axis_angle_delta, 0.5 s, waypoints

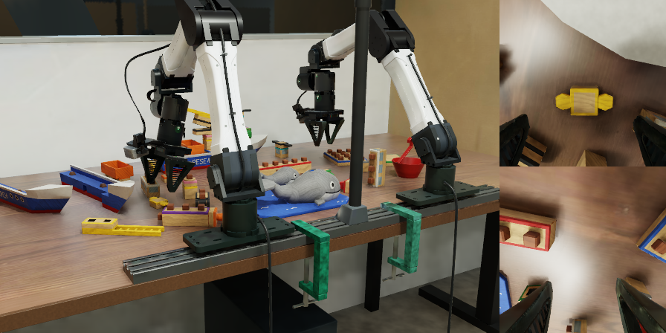R 410 -232 87, -5 1 -100, 23 -97 -2, 53. L 319 288 58, -6 25 -97, 98 22 -1, 90. Camera -784 651 379, 86 -46 -24, -47 -88 0

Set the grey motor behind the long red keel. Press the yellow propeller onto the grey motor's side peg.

right position: -3.3 -5.6 0.9; rotation: 0.02 -0.05 1.00 39.8; gripper: 5.4
left position: 0.0 0.0 0.0; gripper: 9.0
